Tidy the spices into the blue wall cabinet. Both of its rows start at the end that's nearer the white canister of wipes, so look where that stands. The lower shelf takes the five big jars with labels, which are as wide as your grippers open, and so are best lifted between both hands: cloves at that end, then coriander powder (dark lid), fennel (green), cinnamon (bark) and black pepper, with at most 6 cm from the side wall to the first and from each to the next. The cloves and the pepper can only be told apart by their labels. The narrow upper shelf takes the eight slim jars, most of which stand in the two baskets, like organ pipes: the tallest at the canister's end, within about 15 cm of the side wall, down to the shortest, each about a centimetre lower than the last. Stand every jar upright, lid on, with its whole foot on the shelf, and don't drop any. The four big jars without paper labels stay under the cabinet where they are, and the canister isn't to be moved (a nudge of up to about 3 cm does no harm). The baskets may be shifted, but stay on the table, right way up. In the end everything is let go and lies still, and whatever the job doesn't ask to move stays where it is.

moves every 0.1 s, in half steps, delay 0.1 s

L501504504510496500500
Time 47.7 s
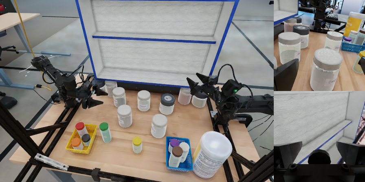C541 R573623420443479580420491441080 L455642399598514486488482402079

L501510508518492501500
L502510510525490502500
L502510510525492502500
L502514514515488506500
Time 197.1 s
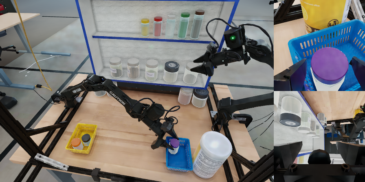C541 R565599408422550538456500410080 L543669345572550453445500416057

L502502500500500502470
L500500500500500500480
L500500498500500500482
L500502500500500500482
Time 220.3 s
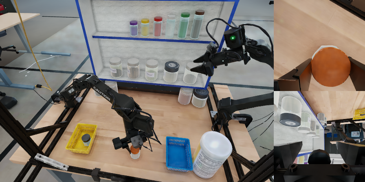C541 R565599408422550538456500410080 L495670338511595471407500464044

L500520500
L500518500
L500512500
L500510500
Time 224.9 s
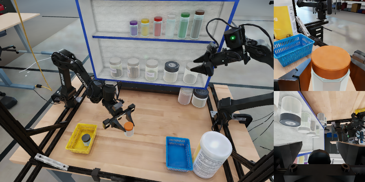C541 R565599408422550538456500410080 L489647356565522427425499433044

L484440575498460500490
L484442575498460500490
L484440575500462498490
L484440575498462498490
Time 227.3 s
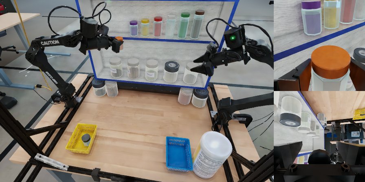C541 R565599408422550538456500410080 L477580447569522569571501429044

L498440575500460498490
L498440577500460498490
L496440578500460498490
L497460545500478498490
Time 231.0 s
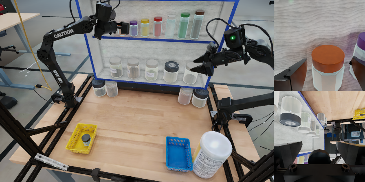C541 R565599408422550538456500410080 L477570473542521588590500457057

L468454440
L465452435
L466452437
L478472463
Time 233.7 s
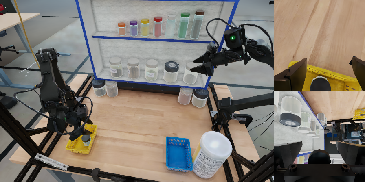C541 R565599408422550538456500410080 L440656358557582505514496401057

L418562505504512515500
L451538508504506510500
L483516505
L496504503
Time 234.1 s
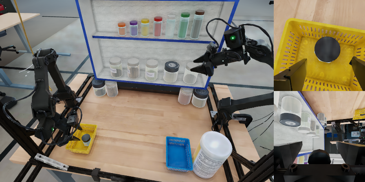C541 R565599408422550538456500410080 L425667359550587504508500400057

hold
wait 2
L506510499
L510518498
L512524500
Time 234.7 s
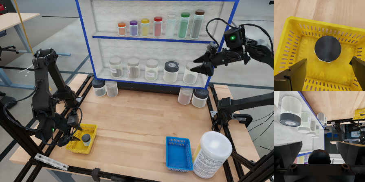C541 R565599408422550538456500410080 L426668359550587504508500400057

L510524500
L510526500500500502500
L510526502
L512524502
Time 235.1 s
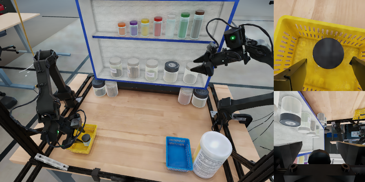C541 R565599408422550538456500410080 L428672359549587504509500400057

L512524502
L512520500
L508516501
L506512501
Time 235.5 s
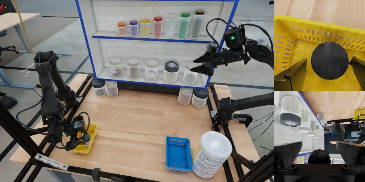C541 R565599408422550538456500410080 L430677359549587504509500400057

L504510501
L504510501
L504508499
L502506502500500500470
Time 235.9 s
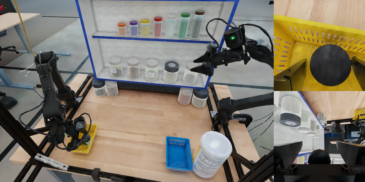C541 R565599408422550538456500410080 L431678359549587504509500400057

L500502500500500500470
L498502502500500500480
L500502502500500500481
L500502502500500502481
L500500502500500502481
L500484500
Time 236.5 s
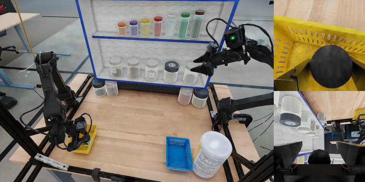C541 R565599408422550538456500410080 L432679359549587504509499400047

L498468500
L500442498
L500428502
L500412498
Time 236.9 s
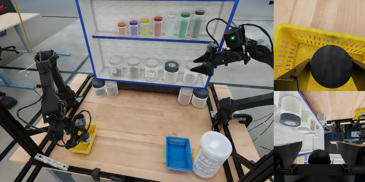C541 R565599408422550538456500410080 L432671359548587504509500400047

L500406500
L500440500
L500478500
hold
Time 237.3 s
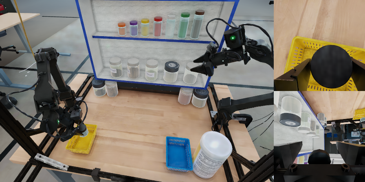C541 R565599408422550538456500410080 L431658359548587504508500400047

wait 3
L509498494
L536496482500496500490
L574496468500490500490
L614500464498486500490
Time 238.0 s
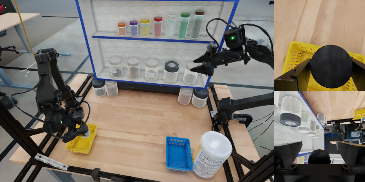C541 R565599408422550538456500410080 L436657357548587505511500401047

L649508469500482500490
L679516482500480500490
L699526505500480498490
L708536532500480498490
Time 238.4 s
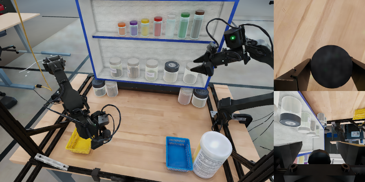C541 R565599408422550538456500410080 L467660353547588511523500403047

L704542559500480498490
L685546580500482498490
L655548585502484498490
L613538573502488498490
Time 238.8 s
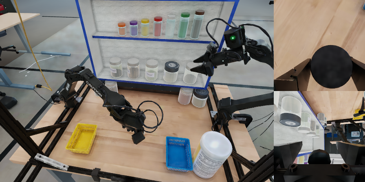C541 R565599408422550538456500410080 L505670366546587517536500407047

L566522548502494498490
L525510520
L504500499
L500500498
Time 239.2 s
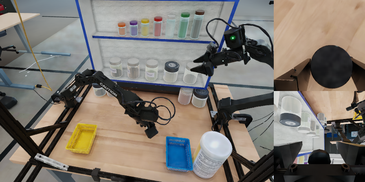C541 R565599408422550538456500410080 L517674374546587520540500408047

hold
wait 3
L500510500
L500518500
L500520500
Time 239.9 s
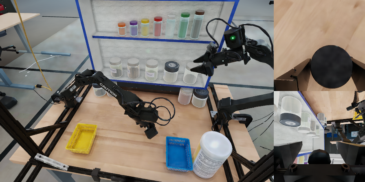C541 R565599408422550538456500410080 L517675374546587520539500408047

L500518500
L500512500
L500510500
L500508500
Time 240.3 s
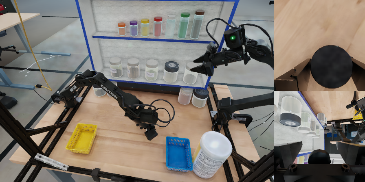C541 R565599408422550538456500410080 L517678374546587520539500408047

L500508500
L498506500500500502514
L498504502500500502512
L500502500500500500510
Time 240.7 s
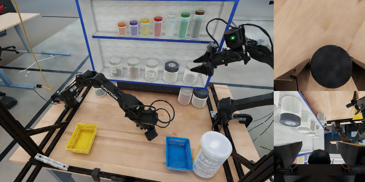C541 R565599408422550538456500410080 L517679374546587520539500408052

hold
hold
hold
L500502502506498487500
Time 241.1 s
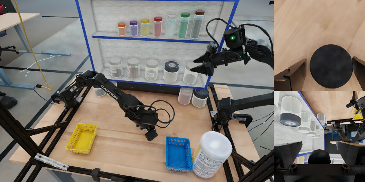C541 R565599408422550538456500410080 L517679374546587519539500408057

L502500502512498472500
L502498500516500463500
L502496500516500463500
L502494502516498463500
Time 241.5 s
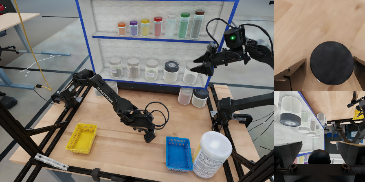C541 R565599408422550538456500410080 L517680374560575526540500408057

L502496502514498463500
L500496502514500463500
L500496502516500463500
L502494502516498461500
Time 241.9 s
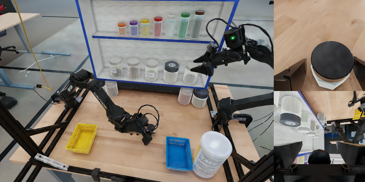C541 R565599408422550538456500410080 L517679374577554533540500408057

L500498500514498463500
L500496500514498463500
L500496502516498463500
L498498500511500478469
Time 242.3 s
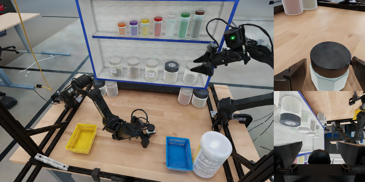C541 R565599408422550538456500410080 L518678374588528538540500408057

L500498500503500493469
L500500500498500500480
L498504500500500500481
L498502500500500500481
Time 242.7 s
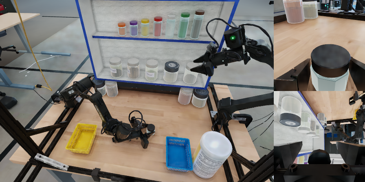C541 R565599408422550538456500410080 L518677374590521539540499408047

L500502502500500502481
L500482498
L498462500
L498428500
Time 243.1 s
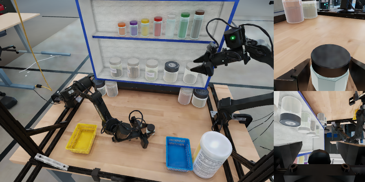C541 R565599408422550538456500410080 L518676374590522538539501408047

L498404502
L498390502
L498388500
L497386505
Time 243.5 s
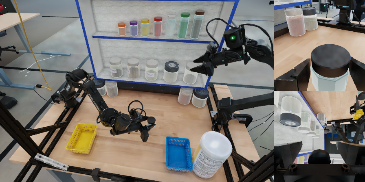C541 R565599408422550538456500410080 L517658374590522538539501408047

L493384507
L470404531500490498490
L450420554500480498490
L438436568500476498490
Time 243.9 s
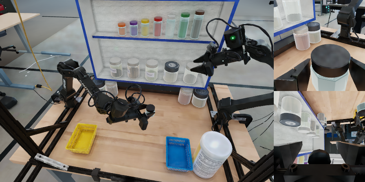C541 R565599408422550538456500410080 L514638378588522542543501410047

L437440573498476500490
L435436573498476498490
L437440573500476498490
L439440574500476498490
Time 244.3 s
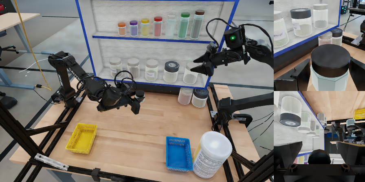C541 R565599408422550538456500410080 L502626391580522556557501418047

L441438578498476500490
L444438580498476500490
L446438579500476498490
L446436581500476498490
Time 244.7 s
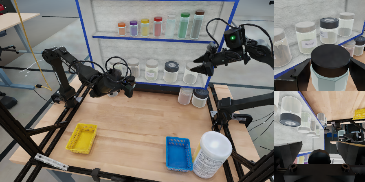C541 R565599408422550538456500410080 L490614407570522568570501428047

L448436581500476498490
L450436581500476498490
L452436582500476498490
L454436582498476498490
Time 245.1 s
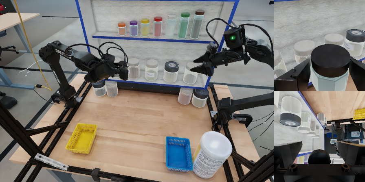C541 R565599408422550538456500410080 L480602423558521579581501441047

L454436584498476498490
L454436584500476498490
L457436586502476498490
L459436585502476498490
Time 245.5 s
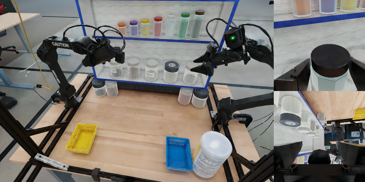C541 R565599408422550538456500410080 L472590439544522587589501455047

L461436585500476498490
L461436585500478498490
L461436587500478498490
L463436587500476498490
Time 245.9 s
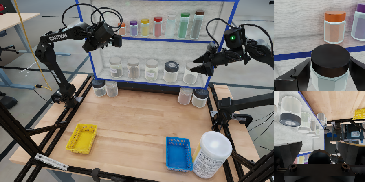C541 R565599408422550538456500410080 L464578457529521593595501470047

L465436586500476500490
L479462550500486500490
L492486515
hold
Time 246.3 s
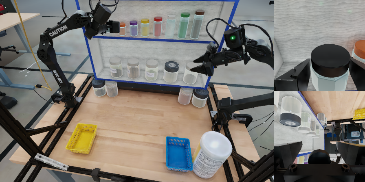C541 R565599408422550538456500410080 L459569470517522596598502482047

hold
L498496500
L496496501
L498496500
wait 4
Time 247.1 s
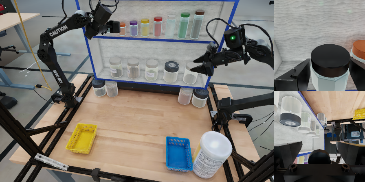C541 R565599408422550538456500410080 L459568470517522596598500482047

L502504510
L503508520502500498490
L506512525
L504510526
L504512526
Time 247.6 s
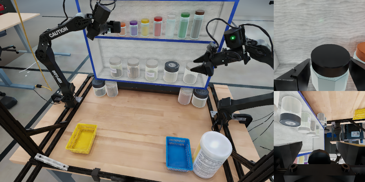C541 R565599408422550538456500410080 L460570474517521596598500482047

L506512525
L506514523
L505516521
L505518517
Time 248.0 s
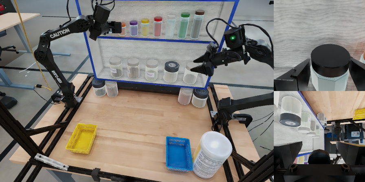C541 R565599408422550538456500410080 L461572478517521596598499482047

L504518512
L503516506
L501512504
L502512502
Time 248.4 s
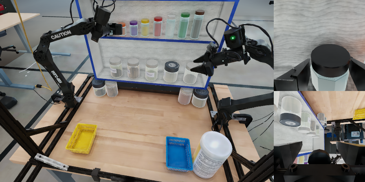C541 R565599408422550538456500410080 L461575481517521596598499482047

L500510502
L502506500500500500514
L502504500500500502512
L502504500500500502510
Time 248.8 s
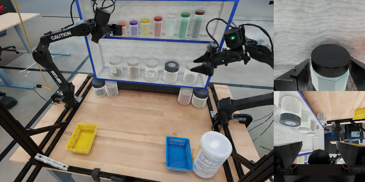C541 R565599408422550538456500410080 L461576481517521596598499482052

L502504500
hold
hold
L498492488
L494486477
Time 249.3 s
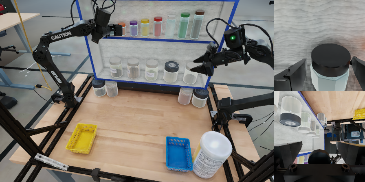C541 R565599408422550538456500410080 L461576481517521596598500482057

L491470455
L487462443498502500500
L488454435500518500500
L487456433500532502500
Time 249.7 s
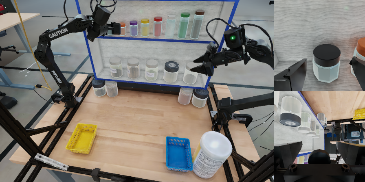C541 R565599408422550538456500410080 L459570471519521596598500480057

L489454433500536500500
L487454433500536500500
L489454433500536500500
L489454433500538500500
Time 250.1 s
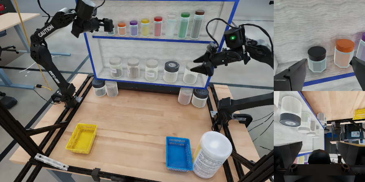C541 R565599408422550538456500410080 L458561458541521589591500458057

L489454433500538500522
L487454433500536500522
L492472459500522500514
L498492486500508500500
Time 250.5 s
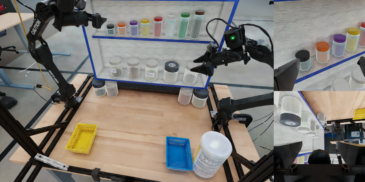C541 R565599408422550538456500410080 L455552445562521576577500437078

hold
hold
hold
hold
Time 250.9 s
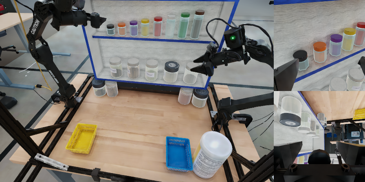C541 R565599408422550538456500410080 L456552444563521575577500436079

hold
hold
hold
hold
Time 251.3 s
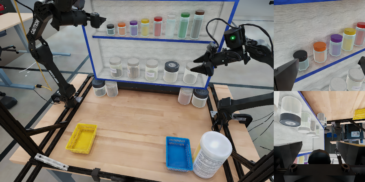C541 R565599408422550538456500410080 L456552444563521575576500436079

hold
hold
hold
hold
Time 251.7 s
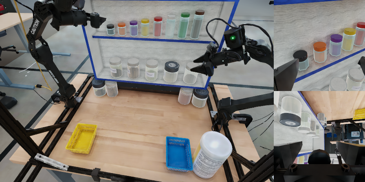C541 R565599408422550538456500410080 L456552444563521575576500436079

hold
hold
hold
hold
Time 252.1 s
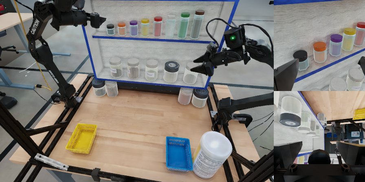C541 R565599408422550538456500410080 L456552444563521575576500436079

done
